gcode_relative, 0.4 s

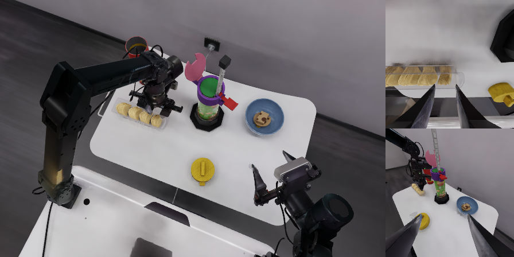R 257 -211 242, 69 64 -34, 68 -73 0, 87. L 330 152 69, -21 0 -98, -1 -100 0, 38. Camera 75 -68 912, 28 10 -95, 34 -94 0

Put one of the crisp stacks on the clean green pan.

T1 G91 G1 X0.0 Y0.0 Z0.0 A0.0 B0.0 C0.0 S87.8
T2 G91 G1 X-4.1 Y-0.3 Z-19.8
